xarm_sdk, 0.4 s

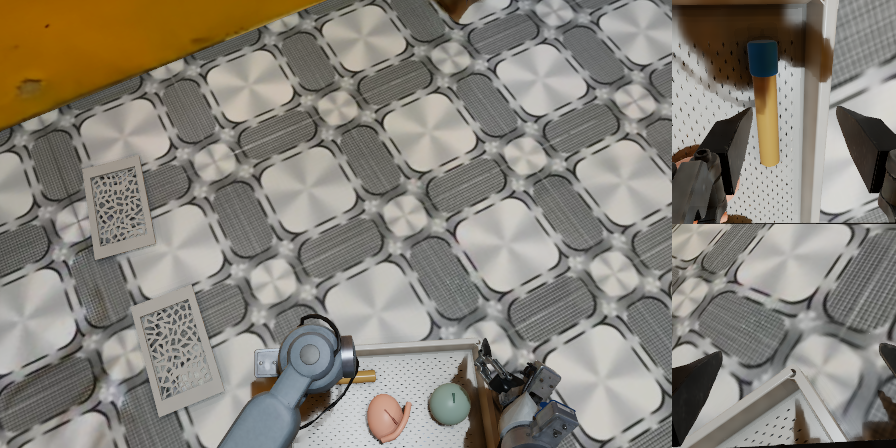R 320 -259 154, 77 -6 -64, -30 -91 -28, 100. L 264 85 116, 12 0 -99, 98 17 12, 54. Camera 109 38 1167, 39 4 -92, 11 -99 0
right.set_servo_cartesian([319.9, -259.5, 154.5, -156.1, -46.0, -36.2])
right.set_gripper_position(841)
left.set_servo_cartesian([263.8, 85.3, 116.2, 173.2, 1.2, 99.8])
left.set_gripper_position(453)

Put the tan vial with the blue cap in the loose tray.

right.set_servo_cartesian([319.9, -259.4, 154.3, -156.1, -46.0, -36.2])
right.set_gripper_position(849)
left.set_servo_cartesian([296.7, 189.1, 139.3, 166.2, 2.3, 99.7])
left.set_gripper_position(695)
